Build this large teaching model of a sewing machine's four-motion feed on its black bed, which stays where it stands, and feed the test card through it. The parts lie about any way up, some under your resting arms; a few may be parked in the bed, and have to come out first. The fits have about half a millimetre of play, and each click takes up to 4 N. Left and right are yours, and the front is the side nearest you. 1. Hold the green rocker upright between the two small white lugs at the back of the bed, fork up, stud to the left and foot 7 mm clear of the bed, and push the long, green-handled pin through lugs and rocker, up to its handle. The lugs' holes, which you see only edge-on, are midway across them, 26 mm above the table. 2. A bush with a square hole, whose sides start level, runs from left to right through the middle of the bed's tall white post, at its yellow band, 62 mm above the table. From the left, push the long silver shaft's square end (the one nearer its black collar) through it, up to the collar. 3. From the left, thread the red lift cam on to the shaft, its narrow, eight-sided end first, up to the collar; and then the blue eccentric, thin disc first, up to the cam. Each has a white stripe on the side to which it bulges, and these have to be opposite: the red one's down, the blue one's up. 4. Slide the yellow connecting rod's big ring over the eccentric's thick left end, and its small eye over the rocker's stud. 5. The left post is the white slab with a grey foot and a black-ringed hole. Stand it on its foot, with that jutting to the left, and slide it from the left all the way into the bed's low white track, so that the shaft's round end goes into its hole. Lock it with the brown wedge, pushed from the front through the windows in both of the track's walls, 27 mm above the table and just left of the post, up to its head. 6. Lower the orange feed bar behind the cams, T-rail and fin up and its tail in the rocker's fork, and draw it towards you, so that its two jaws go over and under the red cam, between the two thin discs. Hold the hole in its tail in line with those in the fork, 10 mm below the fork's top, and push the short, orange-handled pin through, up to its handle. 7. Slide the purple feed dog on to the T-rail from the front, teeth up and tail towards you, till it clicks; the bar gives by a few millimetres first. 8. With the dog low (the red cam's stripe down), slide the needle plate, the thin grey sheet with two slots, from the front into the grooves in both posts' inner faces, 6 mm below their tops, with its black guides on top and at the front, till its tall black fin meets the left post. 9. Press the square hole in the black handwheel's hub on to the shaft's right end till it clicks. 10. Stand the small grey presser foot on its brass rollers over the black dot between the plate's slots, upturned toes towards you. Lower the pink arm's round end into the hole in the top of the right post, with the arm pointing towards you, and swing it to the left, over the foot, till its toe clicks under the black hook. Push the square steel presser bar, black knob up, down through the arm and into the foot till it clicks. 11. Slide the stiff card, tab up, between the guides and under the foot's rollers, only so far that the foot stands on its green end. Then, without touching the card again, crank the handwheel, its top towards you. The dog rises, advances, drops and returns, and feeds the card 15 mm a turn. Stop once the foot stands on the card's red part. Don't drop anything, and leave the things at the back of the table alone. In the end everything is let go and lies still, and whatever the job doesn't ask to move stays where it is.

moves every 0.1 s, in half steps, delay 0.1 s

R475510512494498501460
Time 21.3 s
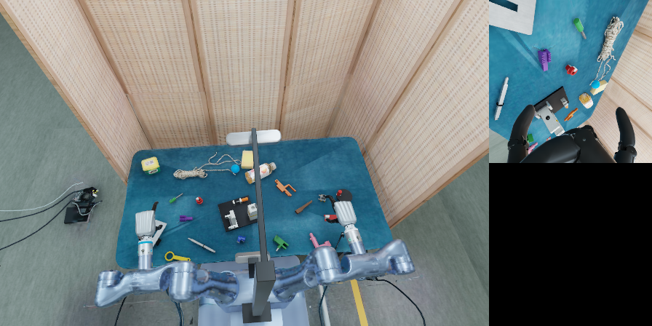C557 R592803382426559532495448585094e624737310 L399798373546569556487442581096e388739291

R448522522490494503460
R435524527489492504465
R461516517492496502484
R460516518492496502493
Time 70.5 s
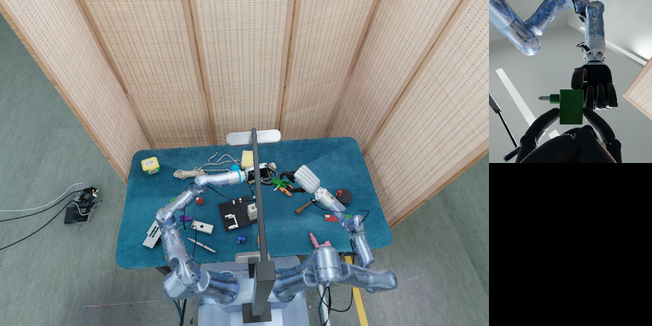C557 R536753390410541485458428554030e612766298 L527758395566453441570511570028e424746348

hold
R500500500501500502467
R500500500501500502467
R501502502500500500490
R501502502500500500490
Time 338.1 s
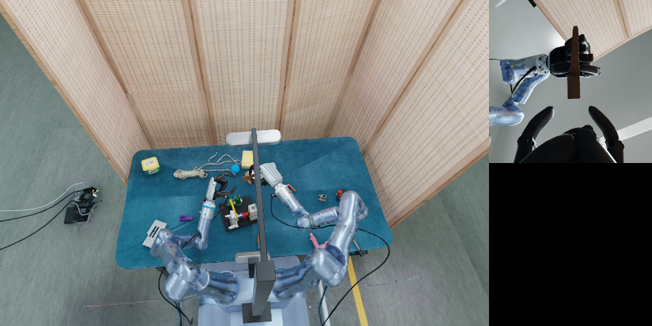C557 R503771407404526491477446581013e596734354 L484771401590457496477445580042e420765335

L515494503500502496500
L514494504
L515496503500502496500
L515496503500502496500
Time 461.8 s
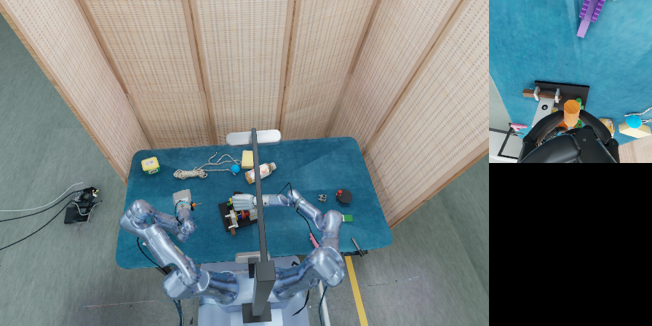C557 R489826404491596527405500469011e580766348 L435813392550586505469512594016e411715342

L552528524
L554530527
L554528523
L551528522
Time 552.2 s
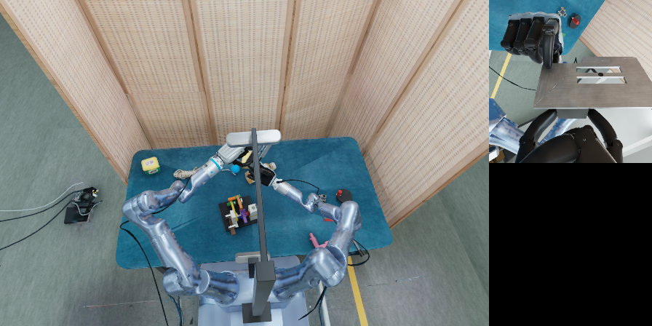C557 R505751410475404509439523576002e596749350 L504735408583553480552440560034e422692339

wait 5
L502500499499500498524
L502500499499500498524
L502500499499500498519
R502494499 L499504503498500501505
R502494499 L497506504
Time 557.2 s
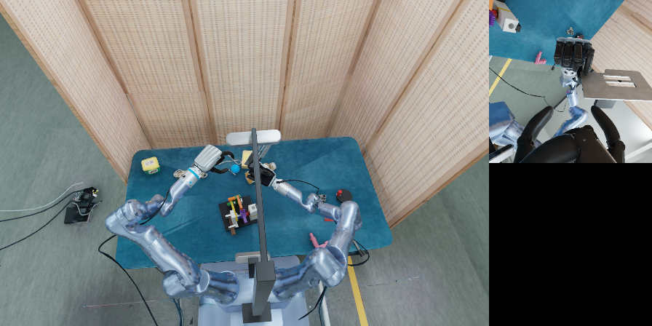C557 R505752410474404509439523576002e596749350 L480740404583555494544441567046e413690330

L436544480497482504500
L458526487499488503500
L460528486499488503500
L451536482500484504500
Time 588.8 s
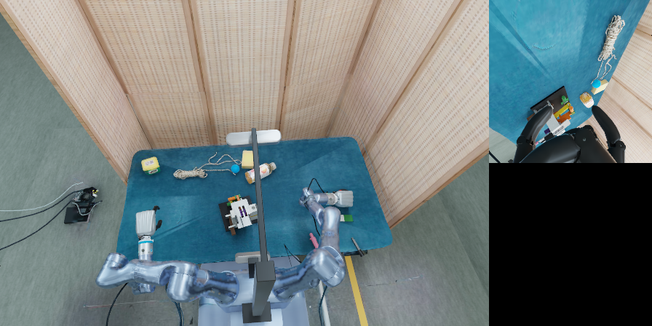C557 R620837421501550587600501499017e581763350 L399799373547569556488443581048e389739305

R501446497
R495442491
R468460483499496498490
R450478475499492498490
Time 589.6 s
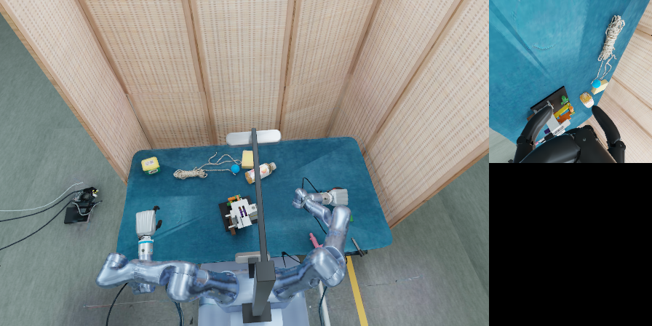C557 R607825416495550587600501505017e588759350 L399799373547569556488443581048e389739305

R459500479499494498490
R444498478499490498490
R450502484500490500490
R456498483501492497490
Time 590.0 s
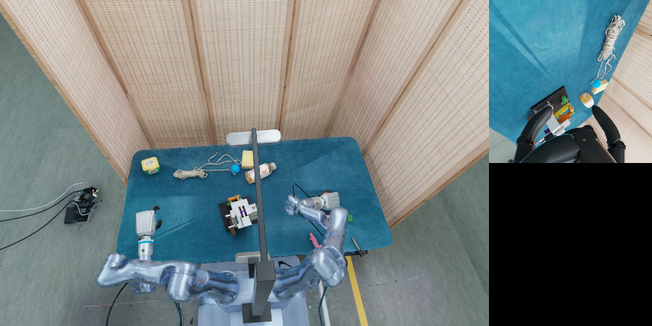C557 R595826412489550586599501512017e586762349 L399799373547569556488443581048e389739305

R444496478501490497490
R450500484500492500490
R455498484500492500490
R445498480502490499490
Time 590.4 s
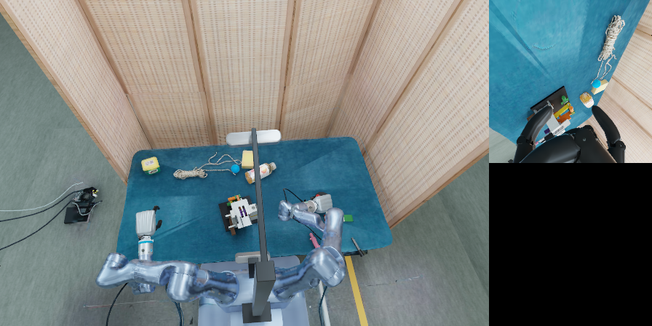C557 R586826408484550585598501518017e582764349 L399799373547569556488443581048e389739305

R451500482500492500490e480520493
R462504485499494498490e479520491
R465508487502496499490
R464512488502494499490
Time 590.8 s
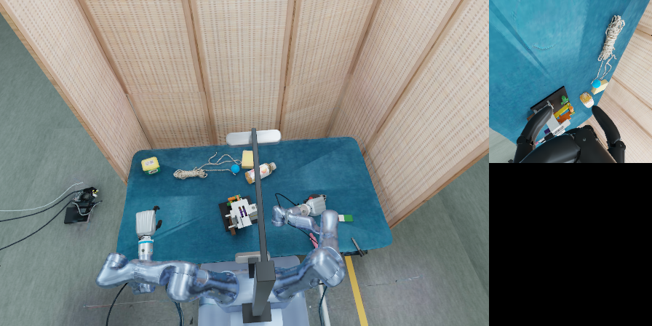C557 R577827405480550584597501522017e579767348 L399799373547569556488443581048e389739305

R477506492
R488510495
R495514498
R493516499
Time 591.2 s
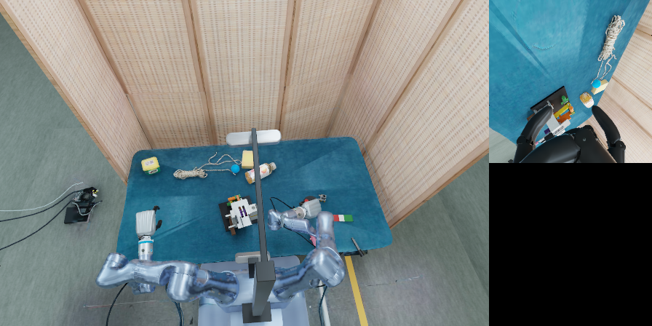C557 R573829403479550584597500524017e575769347 L399799373547569556488443581048e389739305

R493512499
R495512498
R496512500
R496512500
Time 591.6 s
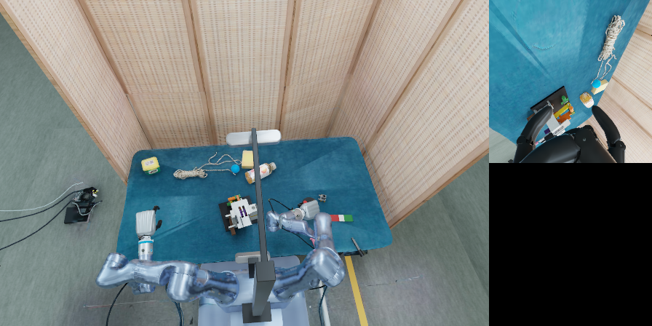C557 R571832403479550584597500524017e573770347 L399799373547569556488443581048e389739305

R496508500
hold
hold
hold
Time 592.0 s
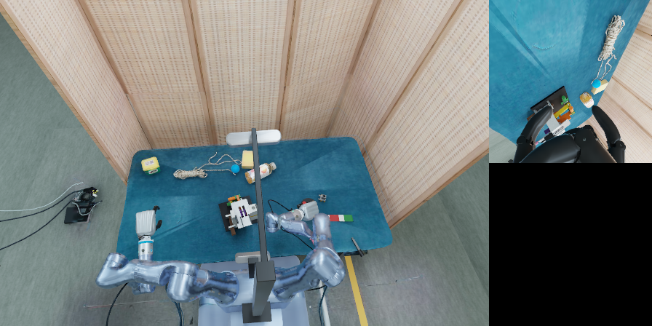C557 R571834403479550584597500524017e572771346 L399799373547569556488443581048e389739305

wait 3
R500504500
R500510500
R500514500
R500514500
R500512500
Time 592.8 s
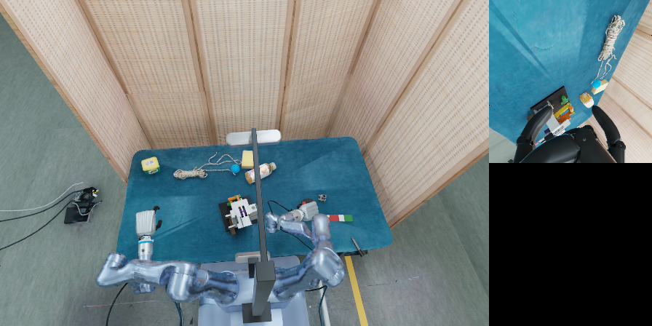C557 R571835403479550584597500524017e572772346 L399799373547569556488443581048e389739305

R499512498
R502506499
R500502500
hold
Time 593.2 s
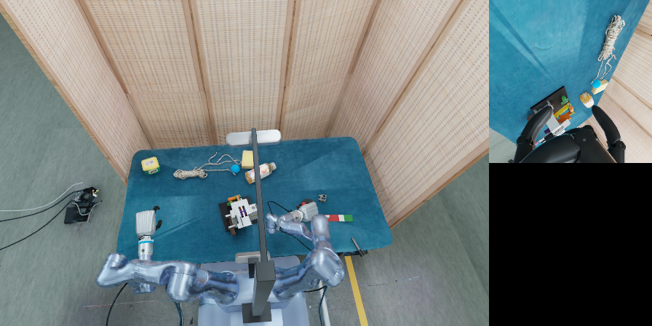C557 R571837403479550584597500524017e571772345 L399799373547569556488443581048e389739305

hold
R501504497
R501504497
R501504497
R501504497
R501504497
R501504497
R499504498
R501504497
R500504496
R500504496
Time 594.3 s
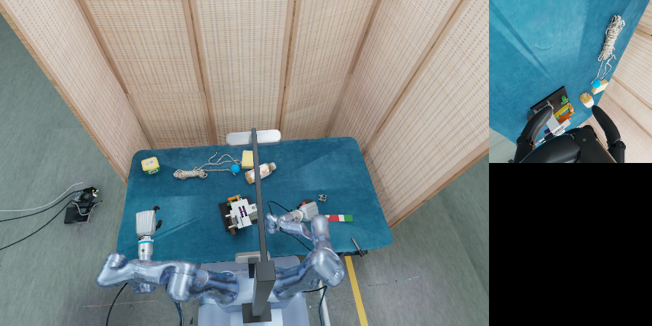C557 R571837404479549585597500524017e571773345 L399799373547569556488443581048e389739305

R500504496498500501526
R500504496498500501526
R500504496498500501516
R498500501500498500505
hold
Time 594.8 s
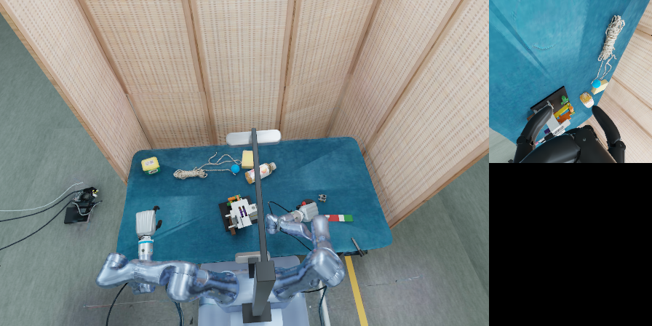C557 R571838403478550584597500525031e571773345 L399799373547569556488443581048e389739305

hold
R501496502
R501496502
hold
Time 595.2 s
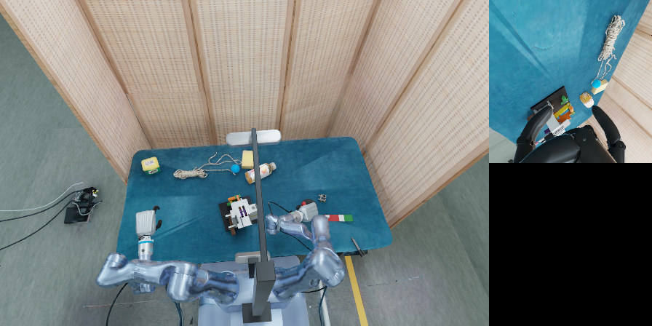C557 R571838403478550584597501525031e572773345 L399799373547569556488443581048e389739305

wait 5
R503490485
R507482471
R510486476
R508490482
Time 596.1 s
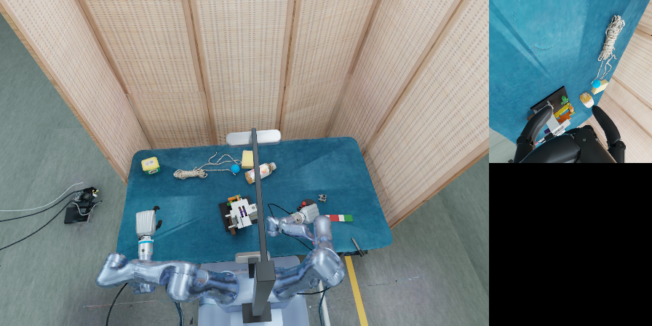C557 R571836400478550584597500525031e574773344 L399799373547569556488443581048e389739305

R506490483
R506490483
R506490485
R505492488
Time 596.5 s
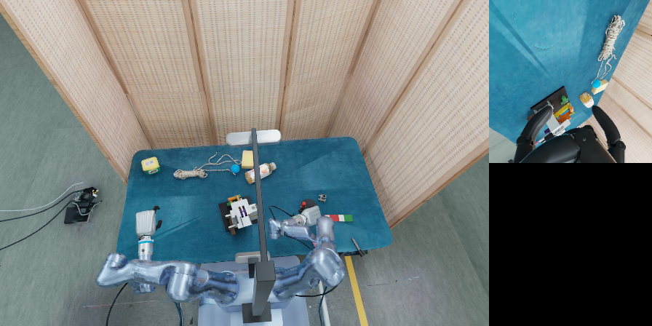C557 R572834396478550584597500525031e576773343 L399799373547569556488443581048e389739305

R505492488e508510486
R505492488e507512484
R502494487
R501496493
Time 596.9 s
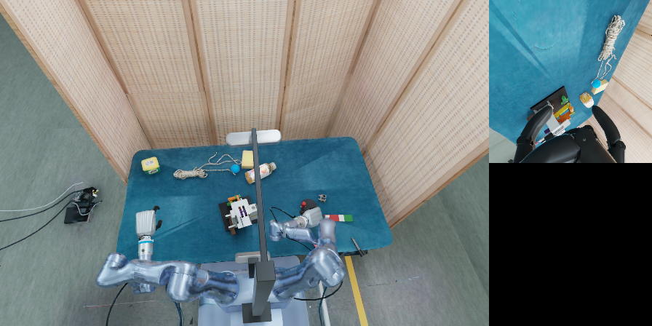C557 R573832394478550584597500525031e578774342 L399799373547569556488443581048e389739305

hold
hold
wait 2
R491484509494486497500
R482468521486472492500
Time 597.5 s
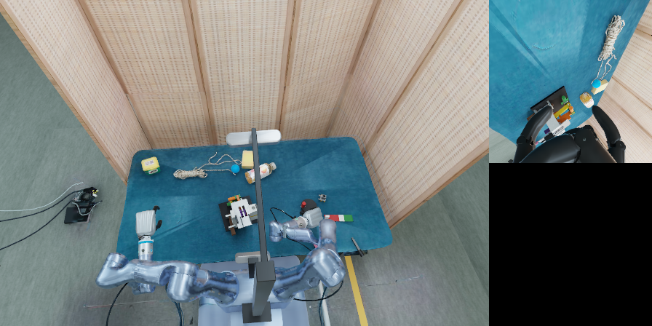C557 R573831393477551583596500527032e579773342 L399799373547569556488443581048e389739305

R480460530485468490500
R479462528483468491500
R479462528483466491500
R479462528484466493500
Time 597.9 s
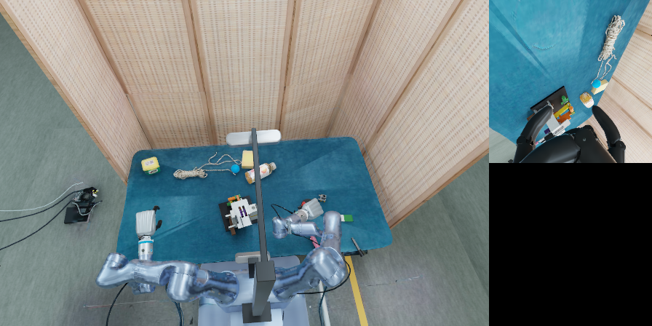C557 R569824398463562569587498549032e583765347 L399799373547569556488443581048e389739305

R480468525485468490500
R480474522487468489500
R480482518487466489500
R484488513486466487500e512444521
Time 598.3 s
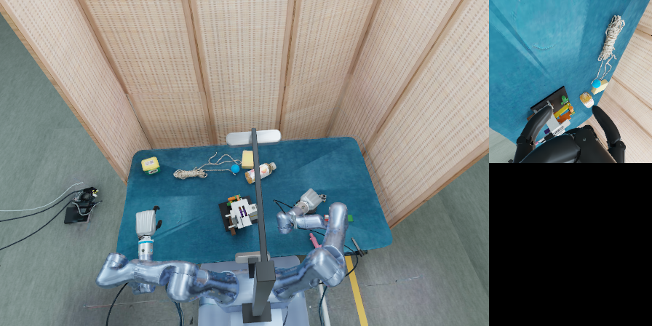C557 R566818403454572551573498568032e587755352 L399799373547569556488443581048e389739305

R486490512485468485500e509446520
R486492512485468485500
R485494510486468487500
R487494510487466484500
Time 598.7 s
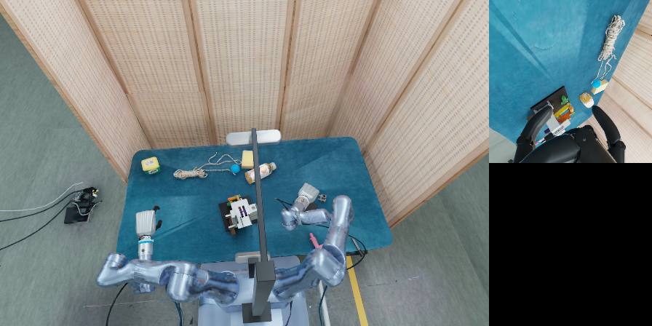C557 R563816405453583529552500585032e590745355 L399799373547569556488443581048e389739305

R490494508489466483500
R492494507489468483500
R493496504487468484500
R493496504489468483500
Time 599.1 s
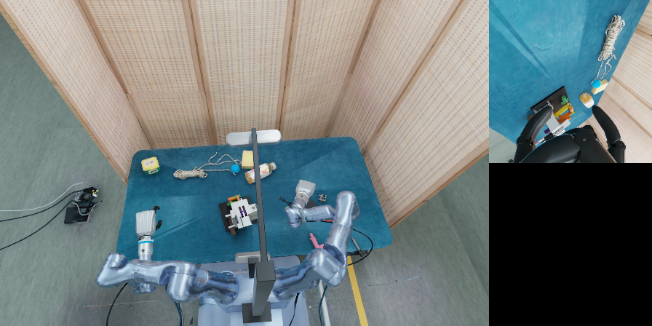C557 R562814406458590513533502594032e592738356 L399799373547569556488443581048e389739305

R497498502489468483500
R497498502489468483500
R498498501490468483500
R497498499490466483500
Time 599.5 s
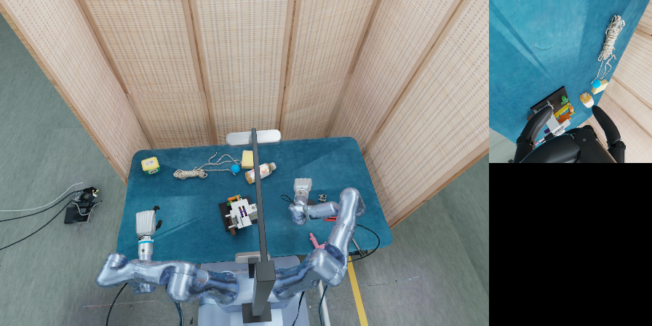C557 R562814407471596495508507599032e594729356 L399799373547569556488443581048e389739305

R500498500490466483500
R501498502490468483500
R502500499490468483500
R503500498492468482500
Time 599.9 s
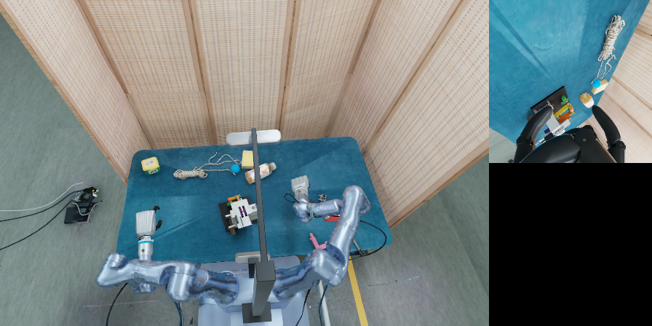C557 R562814406487598483486515598032e595722355 L399799373547569556488443581048e389739305

R506500499492468482500
R503500498492468482500
R506500499492468482500
R508500498492468482500
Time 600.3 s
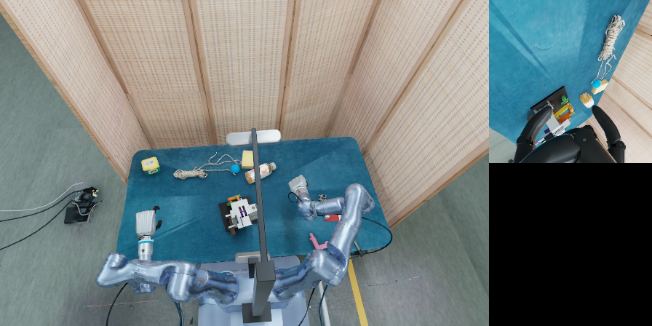C557 R564814406504597477469523592032e596717354 L399799373547569556488443581048e389739305

R510500497494468481500
R508500498494466481500
R510502497492466482500
R510502497493468483500
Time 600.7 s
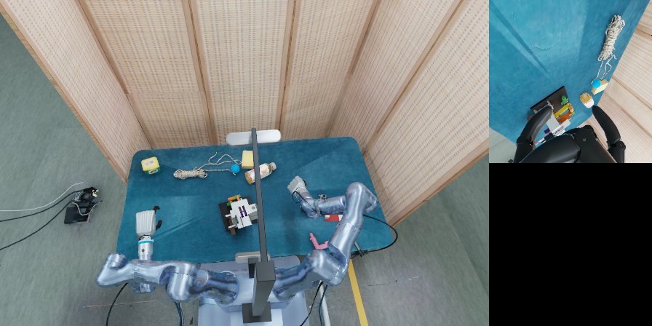C557 R566814405524594475451533581032e596712353 L399799373547569556488443581048e389739305

R511502496495468482500
R511502496495466482500
R511504496493466483500
R511504496493466483500
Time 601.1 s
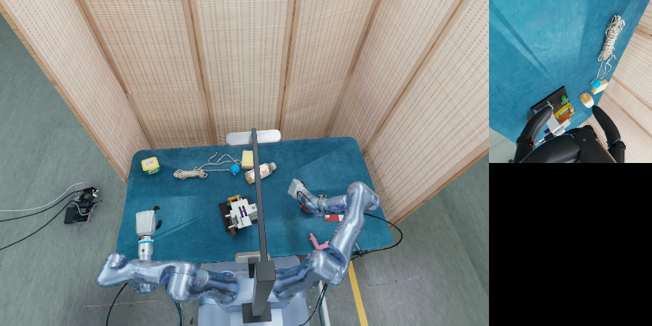C557 R569814404543588480438545564032e596708351 L399799373547569556488443581048e389739305

R510504494495466482500
R511506491495466482500
R511506491493466483500
R512506493494466485500
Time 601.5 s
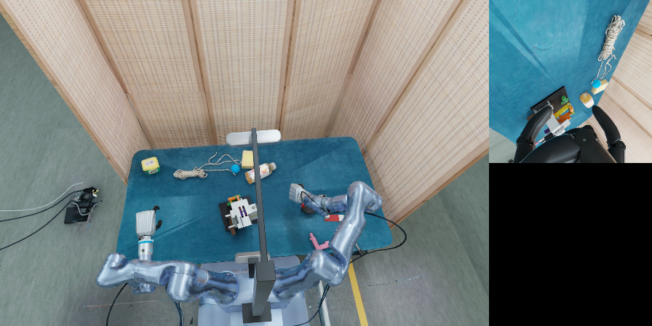C557 R572816402558581489430556545032e596706350 L399799373547569556488443581048e389739305

R511506491494466485500e510496490
R514510488494464485500
R512510484493468488500
R513510486495466487500
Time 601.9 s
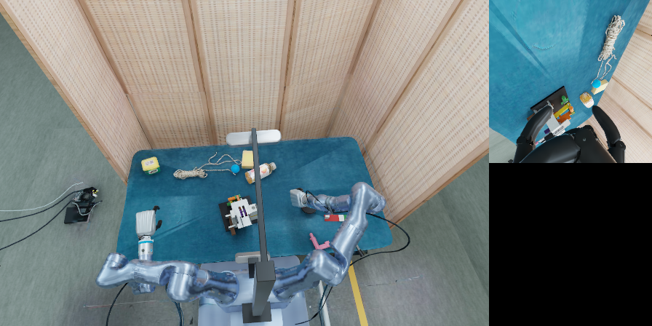C557 R574817401567574501428564527032e597705349 L399799373547569556488443581048e389739305

R512512484495464487500
R514514483493464488500
R513516482493464488500
R513518482493464488500
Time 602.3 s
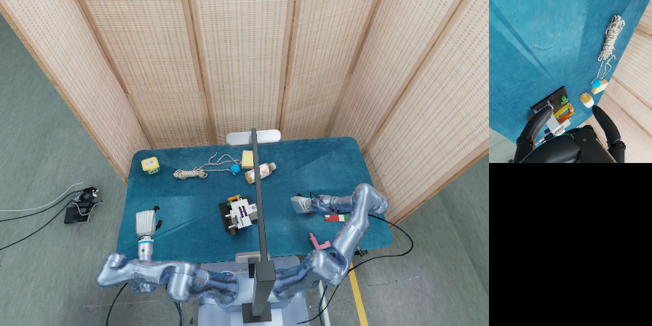C557 R576819398571568517430572505032e599705347 L399799373547569556488443581048e389739305

R512524477493464488500
R511528475494464490500
R509540470492464493500
R506546469492464493500
